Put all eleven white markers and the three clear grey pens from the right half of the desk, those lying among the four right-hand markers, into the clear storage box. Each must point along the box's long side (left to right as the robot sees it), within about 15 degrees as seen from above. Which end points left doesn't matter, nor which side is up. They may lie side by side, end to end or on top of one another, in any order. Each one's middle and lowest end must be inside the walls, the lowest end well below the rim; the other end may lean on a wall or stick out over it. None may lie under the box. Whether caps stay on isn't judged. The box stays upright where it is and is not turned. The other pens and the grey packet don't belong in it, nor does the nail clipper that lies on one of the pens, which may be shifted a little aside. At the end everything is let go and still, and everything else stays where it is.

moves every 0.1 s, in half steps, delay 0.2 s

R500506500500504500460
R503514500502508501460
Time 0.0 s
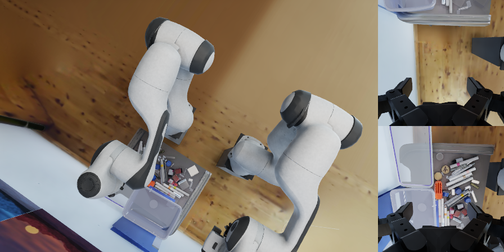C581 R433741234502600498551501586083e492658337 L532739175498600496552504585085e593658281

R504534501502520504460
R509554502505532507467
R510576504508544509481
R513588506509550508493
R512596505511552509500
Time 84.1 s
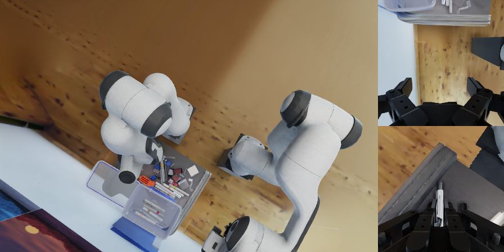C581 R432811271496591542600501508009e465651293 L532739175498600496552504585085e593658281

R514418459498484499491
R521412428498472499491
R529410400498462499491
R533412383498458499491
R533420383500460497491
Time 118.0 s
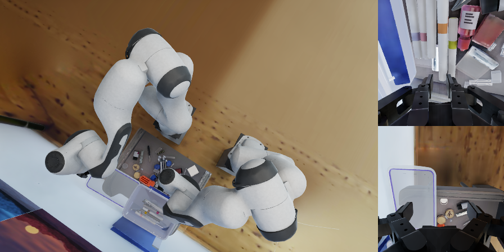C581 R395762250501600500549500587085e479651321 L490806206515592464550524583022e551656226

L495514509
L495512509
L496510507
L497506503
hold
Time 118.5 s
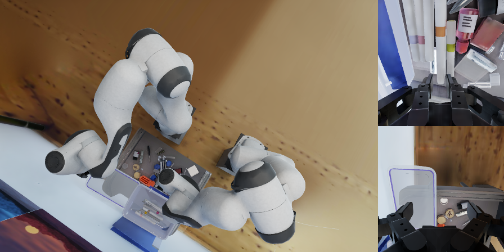C581 R395762250501600500549500587085e479651321 L490808207516593466550522584022e551657224

hold
L500496497
L501496498
L501496498
L501496498
L501496498
L501496498
L501496498
L501496498
L501496498497500500478
L501496498497500500478
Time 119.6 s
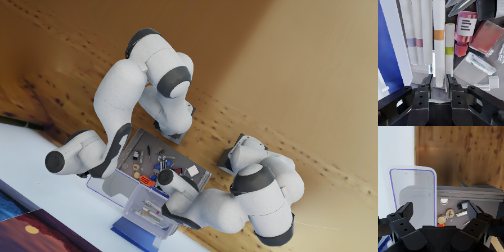C581 R395762250500600500549500587085e479651321 L489809207516593467550522584022e550658223

L501496498497500500480
L501496498497500500487
L501496498497500500487
L501496498497500500487
L501496498
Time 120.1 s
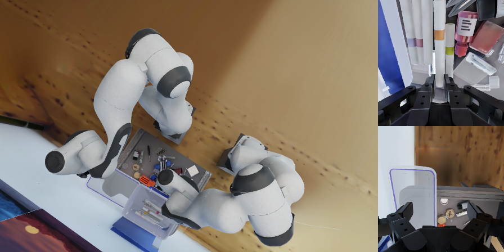C581 R395762250500600500549500587085e479651321 L489809207516593466550522584013e550658223

L501496498
hold
hold
L504490501
L506482505
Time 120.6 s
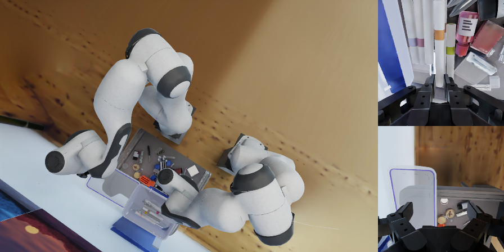C581 R395762250500600500549500587085e479651321 L489808207516592465550523584013e550657224

L509464511
L512448513
L508426509502500501490
L500410500496502505490
L492402488489504509490
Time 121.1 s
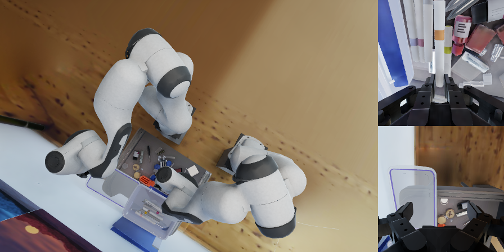C581 R395762250500600500549500587085e479651321 L489802210517593467548521585013e553655235

L483398483485504511490
L482418487486504509490
L485440492492504509490
L495470496
L505492497
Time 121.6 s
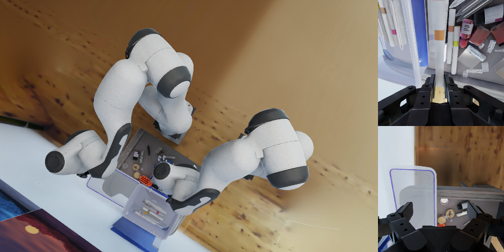C581 R395762250500600500549500587085e479651321 L485786209512590459547531583013e560652261

L507504498508502497490
L507508501510502498490
L504508501510502498490
L504508501510502498490
L503508503507502498490
